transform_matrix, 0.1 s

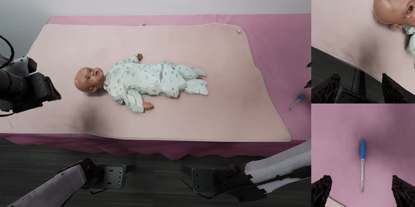R 325 -621 93, 22 -26 -94, -77 -64 0, 80. L 219 339 205, 23 11 -97, 45 -89 0, 56. Camera 57 2 552, 41 3 -91, 3 -100 -2
right matrix: 0.601 -0.769 0.219 0.325 -0.724 -0.640 -0.257 -0.621 0.338 -0.004 -0.941 0.093; gripper: 0.080
left matrix: 0.864 0.450 0.225 0.219 0.436 -0.893 0.114 0.339 0.252 0.000 -0.968 0.205; gripper: 0.056

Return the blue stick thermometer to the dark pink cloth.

right matrix: 0.591 -0.773 0.232 0.323 -0.721 -0.634 -0.278 -0.622 0.362 -0.003 -0.932 0.107
left matrix: 0.864 0.450 0.225 0.219 0.435 -0.893 0.114 0.339 0.253 -0.001 -0.968 0.204
